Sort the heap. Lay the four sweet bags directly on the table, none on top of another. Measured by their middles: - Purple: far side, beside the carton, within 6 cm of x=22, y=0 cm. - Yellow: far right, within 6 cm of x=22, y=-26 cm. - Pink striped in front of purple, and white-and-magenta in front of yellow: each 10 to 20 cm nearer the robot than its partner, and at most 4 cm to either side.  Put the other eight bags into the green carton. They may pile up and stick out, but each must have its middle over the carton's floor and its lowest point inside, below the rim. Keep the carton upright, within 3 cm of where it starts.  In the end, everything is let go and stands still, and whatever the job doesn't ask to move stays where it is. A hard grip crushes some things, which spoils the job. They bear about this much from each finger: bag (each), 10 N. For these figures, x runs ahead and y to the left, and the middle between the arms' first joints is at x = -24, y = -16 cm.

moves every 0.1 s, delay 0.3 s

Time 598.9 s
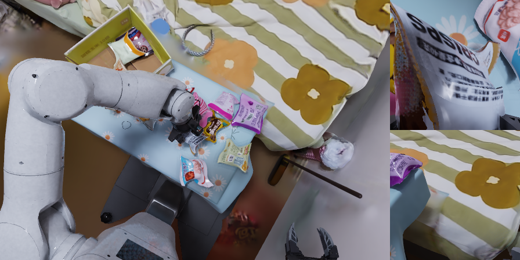C588 R587702190509557581599501489079e510680109 L497738260516593466437483424057e437615277

L492494506503506501500
L484487512505511501500
L477479521509516501500
L472475526510519502500
L469472528511521502500e482470493
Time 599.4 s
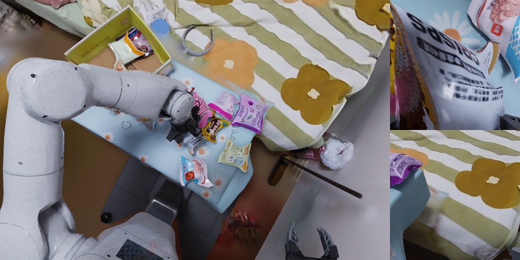C588 R587702190509557581599501489079e510680109 L494736262512594467431484429057e436612277

L467471530512522502500e478471492
L466471529509523501500
L465471530508524501500
L462474532506524502500
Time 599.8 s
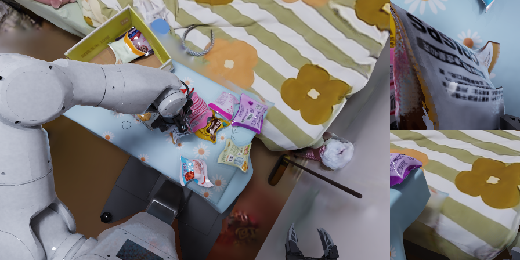C588 R587702190509557581599501489079e510680109 L481726272501598480413491452057e431601274

L462476531503525502500
L462479533501524502500e467494495
L462480534501524502500e465500496
L465484532499524502500
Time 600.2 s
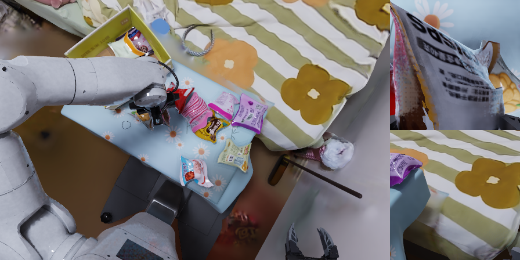C588 R587702190509557581599501489079e510680109 L469717282494599488402492483057e423593271

L465487532498524504500
L464493532496522506500
L465496531495522507500e488516506
L463501531495522508500e488522508
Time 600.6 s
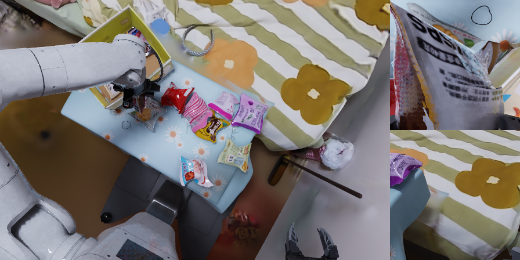C588 R587702190509557581599501489079e510680109 L453710294486598490403488521057e413592269

L465502530494522508500
L461503533493520510500
L442499542492523516500e588490497
L428500552491523520500e567514505
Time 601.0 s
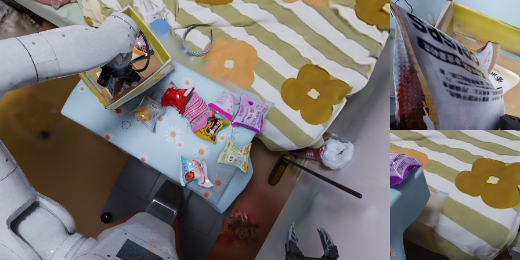C588 R587702190509557581599501489079e510680109 L439709306473596490417482552057e411597271

L421503554489523523500e549536512
L432519545491518520500e538552516
L447537534493512516500e529563516
L473549514497504509500
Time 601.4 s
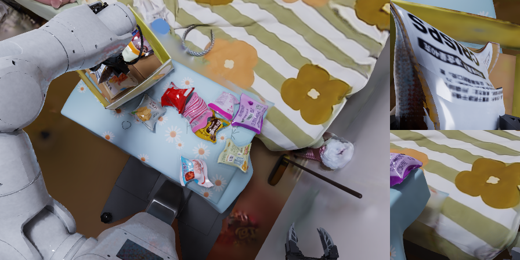C588 R587702190509557581599501489079e510680109 L424713320459591492436478573057e430600273

L493552504499501503500
L500548501
L501545500
L500535500e509535497
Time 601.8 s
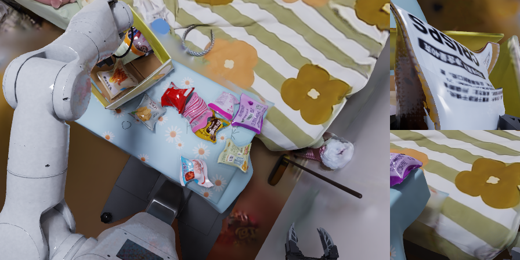C588 R587702190509557581599501489079e510680109 L410729329445583491447474581057e439619277

L500527499e510528496
L497511503501501501522
L498503502501500501522
L500499502501500500514
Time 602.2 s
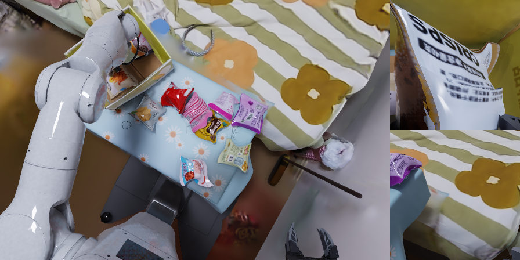C588 R587702190509557581599501489079e510680109 L411744328446584490447475581057e440633278

hold
hold
L501498501
hold
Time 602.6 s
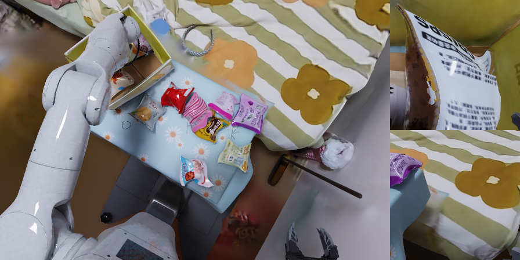C588 R587702190509557581599501489079e510680109 L410746328445583491448474581078e441636277

hold
hold
hold
hold
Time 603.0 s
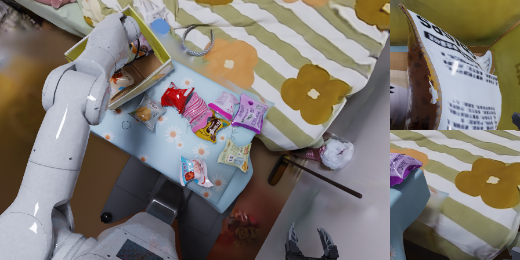C588 R587702190509557581599501489079e510680109 L410745328446584491447474581078e442634277

L508488501
L516476503
L526467504501498498500
L528465502503495497500
L532472496507488492500e512463495
L536479491510482487500e509459493
L531479489510480488500
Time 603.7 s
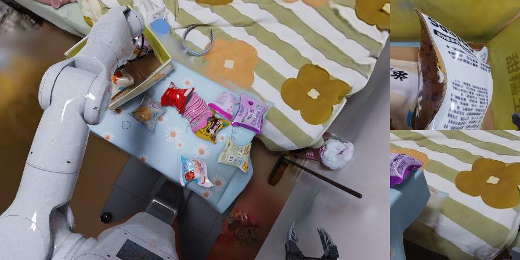C588 R587702190509557581599501489079e510680109 L418734329448585491444474578078e444625276

L532479488510480488500
L536481487510479490500
L536481486509477492500
L537483486508477495500
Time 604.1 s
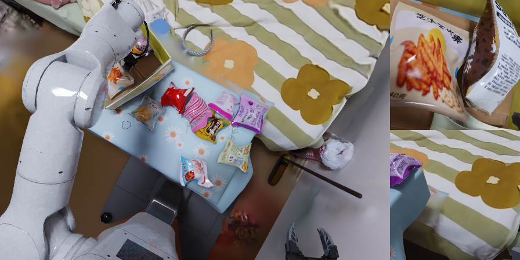C588 R587702190509557581599501489079e510680109 L434727325468594492419477555078e448611273

L537484487507476497500
L538490487506475499500
L537495487506475501500e518497488
L537504486505476503500e513504493
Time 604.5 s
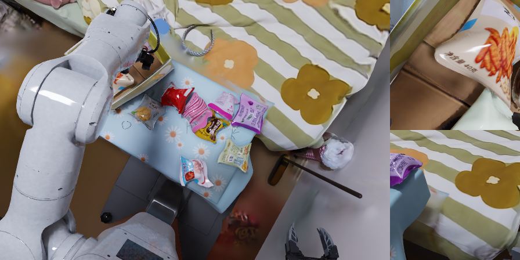C588 R587702190509557581599501489079e510680109 L451720319480598494404481519078e455601267

L544511483503475501500
L544516484504476504500
L541519484503477506500
L543521483503477508500e511534504
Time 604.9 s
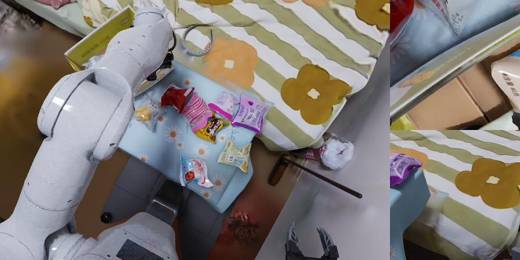C588 R587702190509557581599501489079e510680109 L466720314479598494405479479078e463603263

L542522484503477509500e509543505
L545524482502477508500
L543524483502477510500
L527517489501487505500
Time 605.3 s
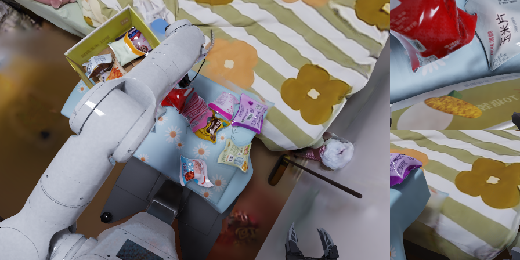C588 R587702190509557581599501489079e510680109 L479726310470595492419471449078e469613262

L512510496
L501501502
hold
L499502499
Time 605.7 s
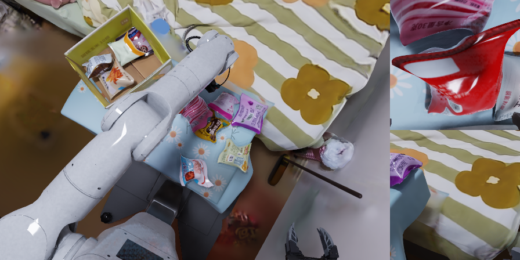C588 R587702190509557581599501489079e510680109 L492732305464592486437465431078e472632261

L499502499
hold
hold
hold
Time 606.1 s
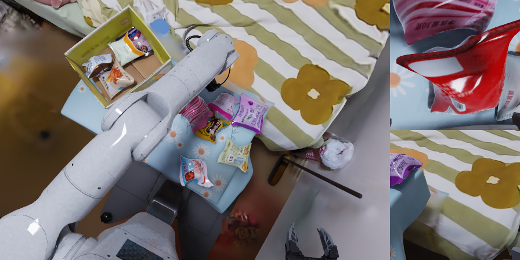C588 R587702190509557581599501489079e510680109 L492732305464592486437465430078e472632261

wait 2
L494510495
L488521490500499501500
L483529487
L484533489
L485529491
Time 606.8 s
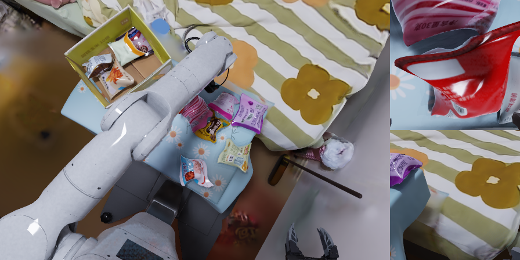C588 R587702190509557581599501489079e510680109 L490737303464592486438465430078e472633261

L488523494
L491518498e492513504
L492516498e492513504
L499509496500499500495
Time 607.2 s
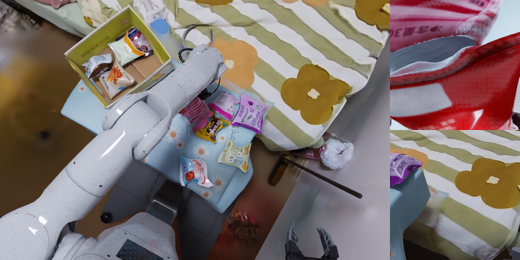C588 R587702190509557581599501489079e510680109 L486747300464592485438465430079e471636262

L501503497500500500495
L502501499500501500494
L502500499499501500494
L501500499499500500494
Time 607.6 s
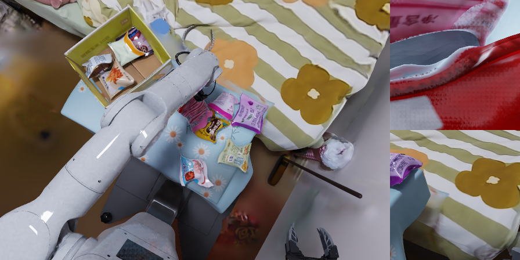C588 R587702190509557581599501489079e510680109 L483752300463592486439464429076e469640262

L501500499500500500494
L501500499500500500495
L501500499500500500495
L501491499500500500507
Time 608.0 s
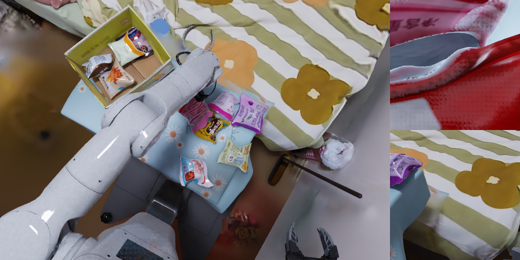C588 R587702190509557581599501489079e510680109 L483752300463592486439464430071e469640262

L501481499
L501468501
L501461503
L501474502e494475506
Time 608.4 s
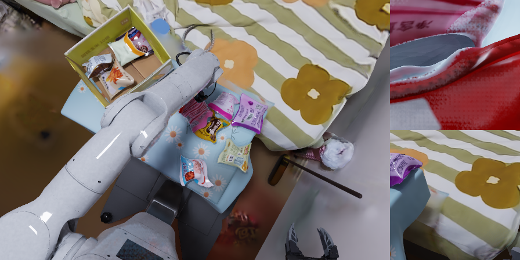C588 R587702190509557581599501489079e510680109 L483749299462591486439464430071e470636263

L501491501e494491505
L501500497
hold
hold
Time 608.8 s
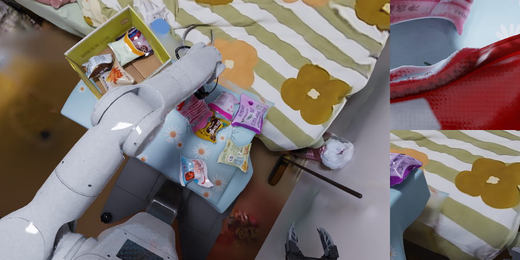C588 R587702190509557581599501489079e510680109 L483739300462592486439464430071e469626264

hold
L500487500
L500473500
L501457503
L501448502
L500442503e485454499
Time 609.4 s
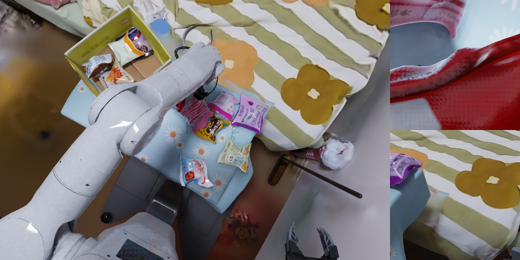C588 R587702190509557581599501489079e510680109 L483735299462591486439464430071e468621264

L498439503500501499500e481454499
L481453506500507498500
L462468510501513499500
L445489510500515501500
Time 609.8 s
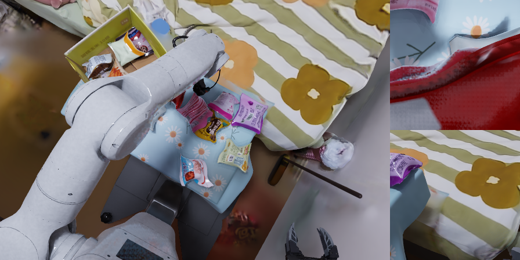C588 R587702190509557581599501489079e510680109 L482713299462591485439463430071e464605263

L440501511500516501500
L437510510500516501500e464485509
L439511510500516501500e462488510
L445517507499513500500
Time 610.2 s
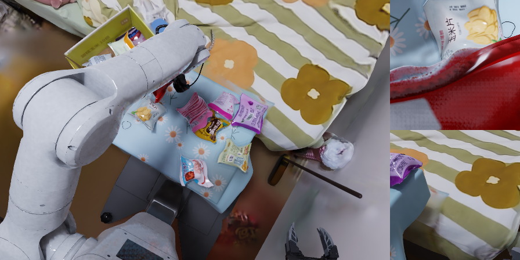C588 R587702190509557581599501489079e510680109 L465708304461592495424465446071e454593263

L448520507500512500500
L452527507500508500500
L458532505499505501500e481517515
L466534503499504501500e485522516
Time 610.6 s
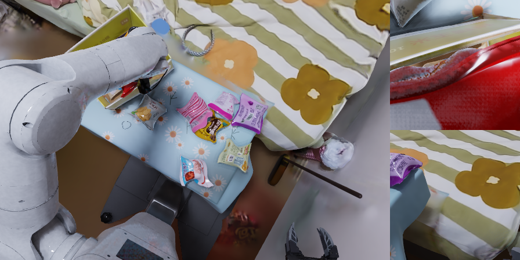C588 R587702190509557581599501489079e510680109 L445713308461592503414465462071e444590266

L473534502
L484527502
L490523501
L497512501500501501514
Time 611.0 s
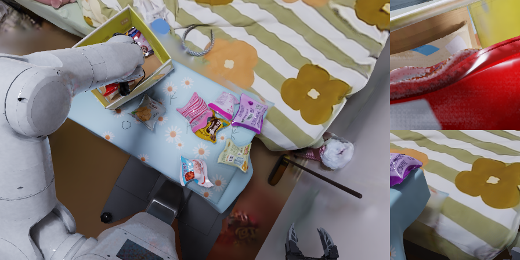C588 R587702190509557581599501489079e510680109 L429727310462592506411465470071e438596271

L498505500500501501508
L500501501500501500505
hold
hold
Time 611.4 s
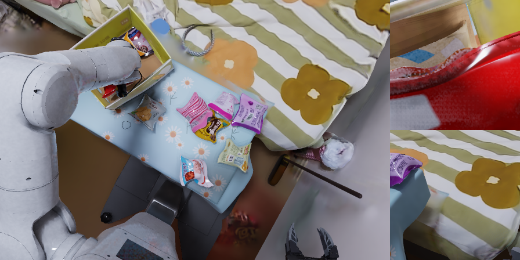C588 R587702190509557581599501489079e510680109 L427733310461592506412464470078e438601273

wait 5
L505488499
L510475498
L515468494501501495500
L516469489500503490500
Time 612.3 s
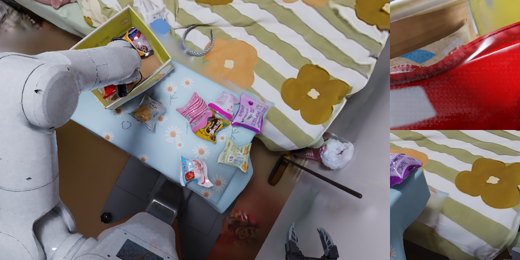C588 R587702190509557581599501489079e510680109 L427732310460592506412464470079e437599272

L510477481499505483500e457466485
L505484477500506478500e443471484
L504485465500508477500
L505482458501511478500
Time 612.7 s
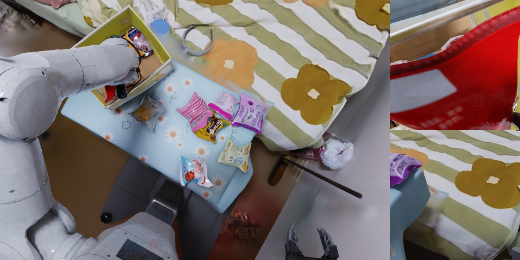C588 R587702190509557581599501489079e510680109 L433722307471595507407473474079e432590268

L505483454504512479500
L504486453508511480500
L504506461510508480500
L502524470511505480500
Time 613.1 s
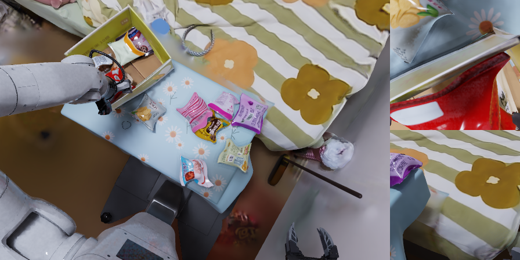C588 R587702190509557581599501489079e510680109 L436715292508599513401509492079e409581260

L499540474510503481500
L497549475510503481500
L496553478510503481500
L495554479510502481500
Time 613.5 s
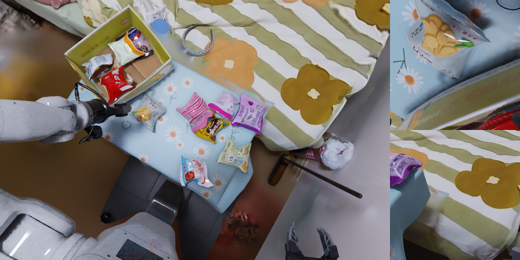C588 R587702190509557581599501489079e510680109 L439721281539588528408538508079e392590257

L496533488506501489500
L493513497e494517498
L502499503e504499504
hold
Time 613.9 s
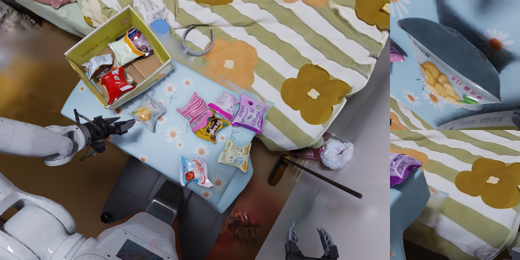C588 R587702190509557581599501489079e510680109 L438740274559572537420557518079e378615261

hold
hold
hold
L508508506499499501500
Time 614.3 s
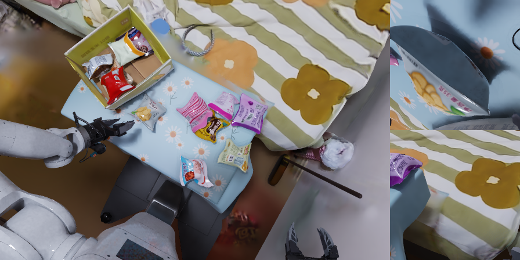C588 R587702190509557581599501489079e510680109 L439739274560571537420557519079e376620260

L517517510
L524521513500500500500
L523525514500499501500
L519520512e517522515
L515517506
L510514503
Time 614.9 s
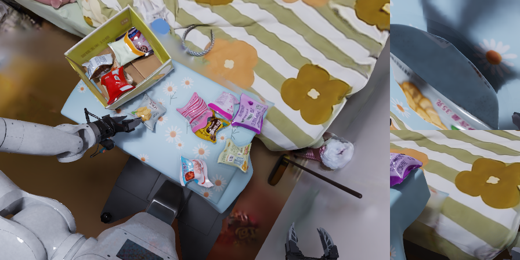C588 R587702190509557581599501489079e510680109 L446747280558573538419556517079e375627260

L509512504
L505507502500501500495
L502503500500501500495
L499501499499500500494
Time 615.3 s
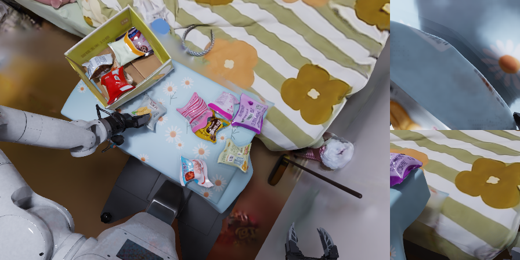C588 R587702190509557581599501489079e510680109 L451753282557573538419556517079e381633265

L500501499499500500494
L499501500500500500494
L499501500500500500494
L499501500500500500494
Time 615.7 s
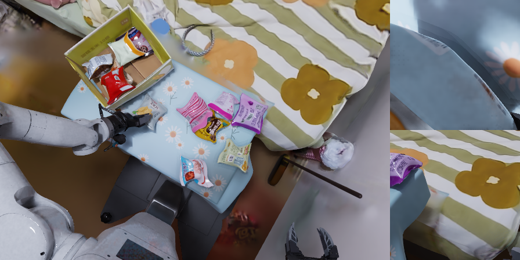C588 R587702190509557581599501489079e510680109 L452754282558573537419556517072e382634266

L499500500500500500495
L499500500500500500507
L501499499
L503498499
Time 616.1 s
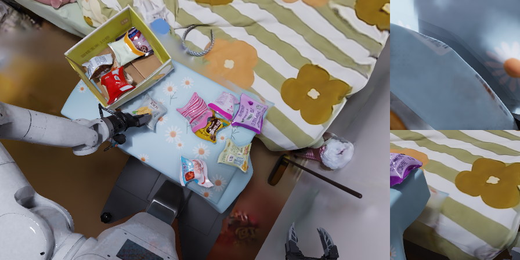C588 R587702190509557581599501489079e510680109 L452754282558572537419556517071e382634266

L502499499
L502499499
L501491500
L500484500
